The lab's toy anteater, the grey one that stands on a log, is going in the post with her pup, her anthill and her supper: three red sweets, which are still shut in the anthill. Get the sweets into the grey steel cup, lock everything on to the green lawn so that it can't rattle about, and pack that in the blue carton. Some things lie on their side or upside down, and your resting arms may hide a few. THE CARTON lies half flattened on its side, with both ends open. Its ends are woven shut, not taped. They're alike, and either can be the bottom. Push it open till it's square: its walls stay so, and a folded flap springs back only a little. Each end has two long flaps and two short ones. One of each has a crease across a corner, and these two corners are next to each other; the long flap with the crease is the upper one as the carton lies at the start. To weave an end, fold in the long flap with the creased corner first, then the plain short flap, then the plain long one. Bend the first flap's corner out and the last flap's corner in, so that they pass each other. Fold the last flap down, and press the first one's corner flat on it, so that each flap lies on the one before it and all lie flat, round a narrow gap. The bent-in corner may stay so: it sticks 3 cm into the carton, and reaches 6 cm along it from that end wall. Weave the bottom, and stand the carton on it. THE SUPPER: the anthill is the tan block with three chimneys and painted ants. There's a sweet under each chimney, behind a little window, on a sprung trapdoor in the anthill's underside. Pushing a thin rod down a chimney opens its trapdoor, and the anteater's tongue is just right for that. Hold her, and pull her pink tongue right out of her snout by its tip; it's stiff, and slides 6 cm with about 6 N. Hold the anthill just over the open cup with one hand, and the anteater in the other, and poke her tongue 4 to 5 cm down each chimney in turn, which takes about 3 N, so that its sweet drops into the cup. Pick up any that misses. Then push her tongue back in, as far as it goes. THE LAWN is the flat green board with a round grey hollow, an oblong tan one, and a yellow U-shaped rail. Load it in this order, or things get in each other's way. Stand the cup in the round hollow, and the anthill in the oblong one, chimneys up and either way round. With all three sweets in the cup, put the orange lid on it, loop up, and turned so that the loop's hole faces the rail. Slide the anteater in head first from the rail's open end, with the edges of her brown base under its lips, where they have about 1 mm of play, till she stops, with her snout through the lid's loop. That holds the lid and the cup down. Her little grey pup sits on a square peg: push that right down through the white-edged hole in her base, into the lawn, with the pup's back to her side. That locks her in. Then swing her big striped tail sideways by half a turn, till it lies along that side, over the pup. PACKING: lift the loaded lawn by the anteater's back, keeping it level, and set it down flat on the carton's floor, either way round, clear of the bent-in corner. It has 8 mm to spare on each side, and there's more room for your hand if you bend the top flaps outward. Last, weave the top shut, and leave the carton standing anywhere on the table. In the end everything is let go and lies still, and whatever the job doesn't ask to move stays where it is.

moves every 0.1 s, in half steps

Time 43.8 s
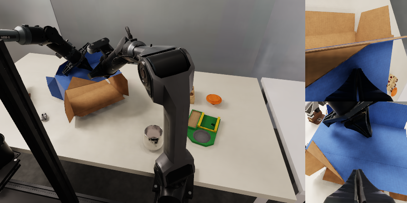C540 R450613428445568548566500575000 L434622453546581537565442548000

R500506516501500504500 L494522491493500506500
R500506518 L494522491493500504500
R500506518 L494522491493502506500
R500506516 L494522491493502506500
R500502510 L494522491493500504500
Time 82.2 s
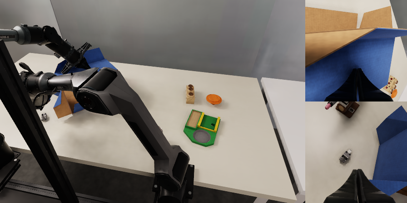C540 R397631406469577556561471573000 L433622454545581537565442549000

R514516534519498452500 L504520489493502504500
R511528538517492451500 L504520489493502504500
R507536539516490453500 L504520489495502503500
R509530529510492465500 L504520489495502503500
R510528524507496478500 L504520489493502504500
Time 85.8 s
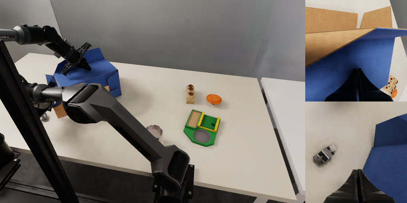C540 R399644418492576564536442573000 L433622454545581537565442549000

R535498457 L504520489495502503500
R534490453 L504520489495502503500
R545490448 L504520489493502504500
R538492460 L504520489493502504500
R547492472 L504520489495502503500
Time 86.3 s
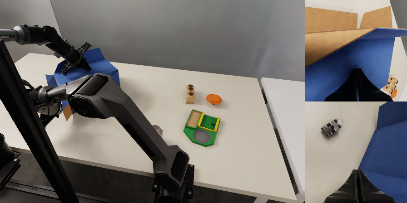C540 R408644410492576565536442573000 L433622454545581537565442549000

R561490479 L504520489495502503500
R550492486 L504520489495502503500
R555492507 L504520489493502504500
R565492523 L504520489493502504500
R552492520 L504520489495502503500
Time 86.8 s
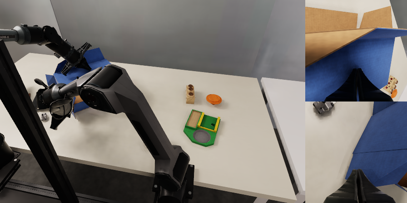C540 R419643410491576565536442573000 L433622454545581537565442549000

R543492527506510501500 L504520489495502503500
R534492531515518501500 L504520489495502503500
R532494531521530501500 L504520489495502503500
R530496530525536500500 L504520489493502504500
R528500530531534499500 L504520489495502503500
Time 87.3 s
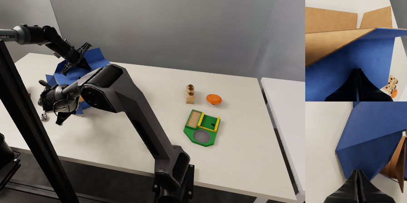C540 R424642416498568573547436561000 L433622454545581537565442549000

R522498532536528497500 L504520489495502503500
R517496535540520497500 L504520489493502504500
R512494534538512497500 L504520489493502504500
R512492532534508498500 L504520489495502503500
R512492524524506496500 L504520489495502503500
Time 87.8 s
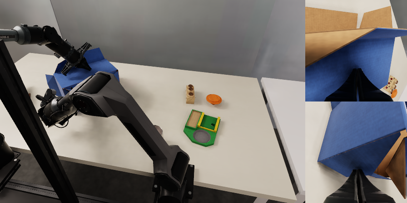C540 R425643422505550587551424541000 L433622454545581537565442549000

R511492520522504497500 L504520489493502504500
R510492518521504495500 L504520489495502503500
R509492520524504496500 L504520489495502503500
R509492520526504496500 L504520489493502504500
R509492519524504496500 L504520489493502504500
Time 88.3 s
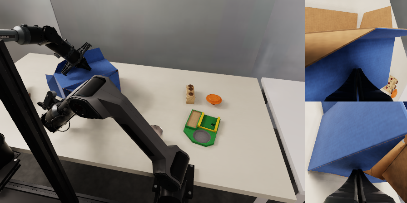C540 R424643425505538592550419531000 L433622454545581537565442549000

R507492513516504498500 L504520489495502503500
R508490508510504498500 L503520487495502503500
R507490504506504499500 L503520487493502504500
R507490504506504499500 L504520489493502504500
R507490504506504499500 L503520487493502504500
R507490504506504499500 L503520487493502504500
R507490504506504499500 L503520487493502504500
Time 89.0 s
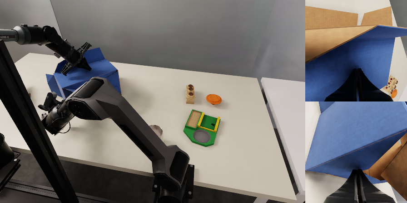C540 R425643426506535594549417527000 L433622454545581537565442549000

R505490505 L503520487493502504500
R505492503 L503520487493502504500
R503492503 L503520487493502504500
R503492503 L503520487493502504500
R503492503 L503520487493502504500
R502492501 L503520487493504504500
R502492501 L503520487493504504500
R502492501 L503520487493502504500
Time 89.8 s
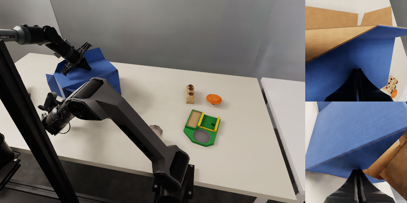C540 R425643426507534594549417526000 L433622454545581537565442549000

R502492501 L503520487493502504500
R502492501 L503520487493502504500
R500494502 L503520487493502504500
R500494502 L503520487493502504500
L503520487493502504500
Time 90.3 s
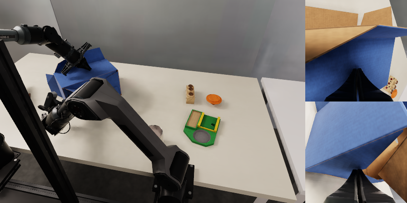C540 R425642426508533594549416525000 L433622454545581537565442549000

L503520487493502504500
L503520487493502504500
R514502474497502503500 L503520487493502504500
R529504448495504505500 L503520487493502504500
R536506434493504504500 L503520487493502504500
R533508422481510509500 L503520487493504504500
R526510412468516514500 L503520487493504504500
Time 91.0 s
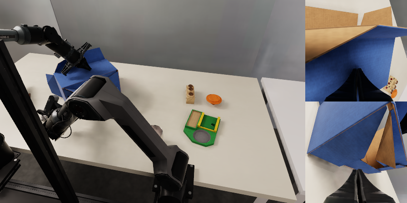C540 R430641417509537592553420527000 L433622454545581537565442549000

R521492417458514514500 L503520487493502504500
R519476424451508512500 L503520487493502504500
R509452442450494508500 L503520487493502504500
R498434457452482507500 L503520487493502504500
R489414486462468511500 L503520487493502504500
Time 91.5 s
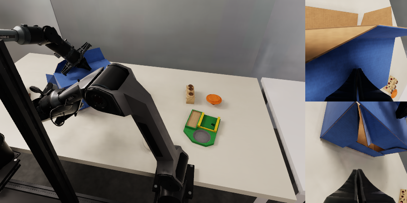C540 R433630407508562578560434546000 L433622454545581537565442549000

R486402510473460515500 L503520487493502504500
R487426540487462515500 L503522487493502504500
R488458554496468517500 L503520487493502504500
R489482556502474516500 L503520487493502504500
R486492536501482514500 L503520487493502504500
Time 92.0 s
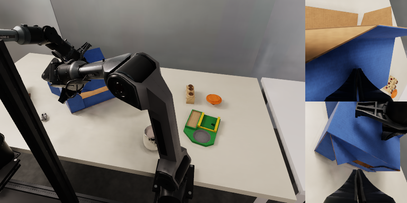C540 R433617417489566574556442560000 L433622454545581537565442549000

R487510522500488508500 L503520487493502504500
R486520518499490506500 L503520487493502504500
R485528516497492505500 L503520487493504504500
R487534513497494503500 L503520487493504504500
R488534509497494503500 L503520487493502504500
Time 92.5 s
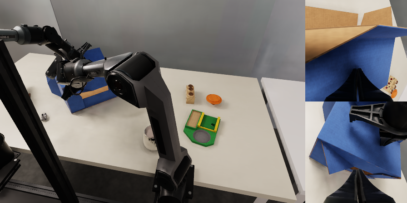C540 R433619423486565574556443560000 L433622454545581537565442549000

R487528507497494505500 L503520487493502504500
R487528507497494505500 L503520487493502504500
R487530505495496503500 L503520487493502504500
R489530505495496503500 L503520487493502504500
R488524501497496503500 L503520487493502504500
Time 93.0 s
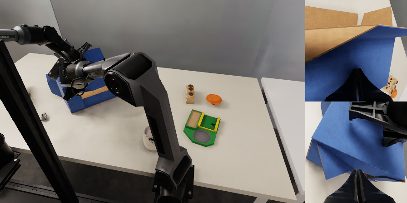C540 R432622425485565574556444560000 L433622454545581537565442549000

R487516497497494503500 L503520487493502504500
R486514495497494503500 L503520487493502504500
R488512495497494503500 L503520487493502504500
R488512495497494503500 L503520487493502504500
R488514493497494503500 L503520487493502504500
R488514493497494503500 L503520487495504503500
R488514493497494503500 L503520487495504503500
R488514493497496503500 L503520487493502504500
R490514492497496503500 L504520489493502504500
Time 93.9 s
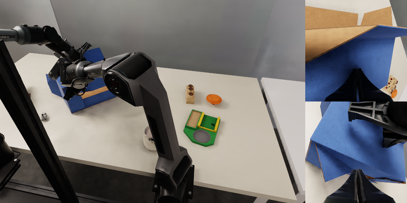C540 R432622426485565575557444560000 L433622454545581537565442549000

R490514492497496503500 L503520487493502504500
R490514492496494501500 L503520487493502504500
R489514490496494501500 L503520487493502504500
R490516492496494501500 L503520487493502504500
R479538482494496501500 L503520487493502504500
R471558474494494501500 L503520487493502504500
R471554474496494501500 L503520487493502504500
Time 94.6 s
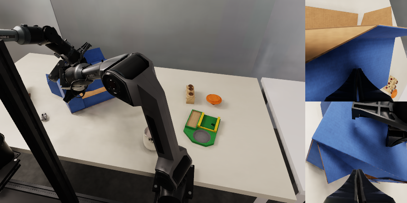C540 R431625425485565575557444560000 L433622454545581537565442549000

R468556477496494501500 L503520487493502504500
R466554479497494503500 L503520487493502504500
R467554481495494503500 L503520487493504504500
R473546482495494503500 L503520487493504504500
R473536490494494501500 L503520487493502504500
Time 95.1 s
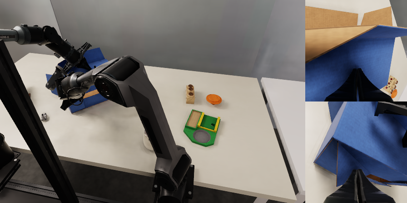C540 R427632424485564575557444559000 L433622454545581537565442549000

R474528494494494501500 L503520487493502504500
R473526498494494501500 L503520487493502504500
R473522498494494501500 L503520487493502504500
R473520500494494501500 L503520487493502504500
R474522502494494501500 L503520487493502504500
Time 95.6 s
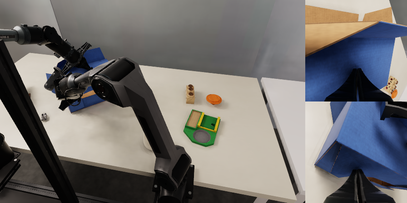C540 R425633426485564575557444559000 L432622454544581538565442549000

R476524502494494501500 L505520486493502504500
R481524496494494501500 L505520486493502504500
R484524494494494501500 L505520486492504502500
R486524491494494501500 L505520486492504502500
R486524491494494501500 L505520486492502502500
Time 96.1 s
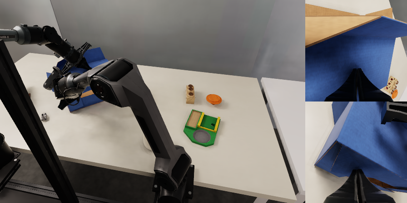C540 R424633427485564575557443559000 L432622454544581538565442548000

R487524491494494501500 L505522486493502504500
R487524491494494501500 L505522486493502504500
R486524491494494501500 L505520486492502502500
R487524491494494501500 L505520486492502502500
R487524491494494501500 L505520486492502502500
R486524491494494501500 L505522486493502504500
R487524491494494501500 L505522486493502504500
R487524491494494501500 L505520486492502502500
R487524491494494501500 L505520486492502502500
R484524483494494501500 L505522486492502502500
R481524474494494501500 L505520486493502504500
R480524468494494501500 L505520486493502504500
R479524464494494499500 L505522486492502502500
R476522477494494499500 L505520486492502502500
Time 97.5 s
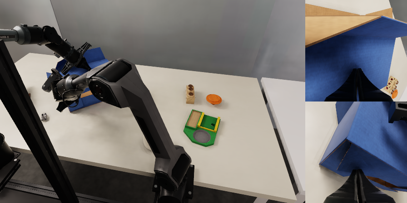C540 R422635425484565575557444560000 L432622454544581538565442548000

R478516493496494499500 L505520486492502502500
R483512498 L505522486493502504500
R482508504 L505522486493502504500
R483506508 L505520486492502502500
R484506510 L505520486492502502500
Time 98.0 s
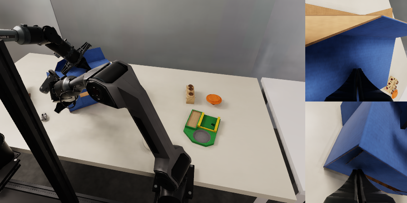C540 R420637425484565574556444562000 L432622454544581538565442548000

R484504512 L505520486492502502500
R485504514 L505522485493502504500
R485502514 L505522485493502504500
R488502511 L505520485492502502500
R493502506 L506520484492502502500
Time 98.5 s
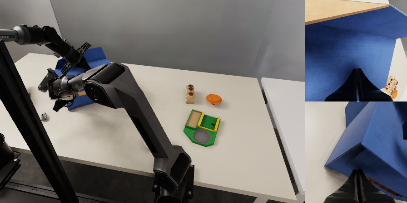C540 R417637428483565574556445562000 L432622454544581538565442548000

R497502503 L506522484490502502500
L506522484491504504500
L506520484491504504500
L506520484490502502500
L506520484490502502500
L506520484490502502500
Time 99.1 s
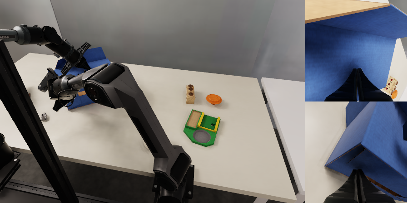C540 R417637428483566573556445562000 L432622454544581538565442548000

L506522484490504502500
L506520484490504502500
L506520484493504504500
L506522484491502504500
L506522484491502504500
